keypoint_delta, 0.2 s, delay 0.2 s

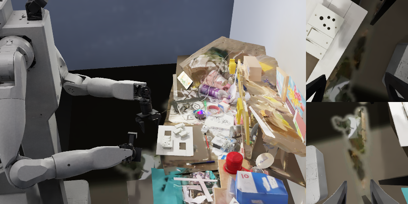R -98 1237 1341, 11 70 70, 99 -1 -14, 31. L -15 1220 1530, 16 94 -30, -89 1 -47, 79. Base. Camera 1307, 0 56 83, 100 0 0

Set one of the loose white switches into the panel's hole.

L500500500496500498504500502 B520497504
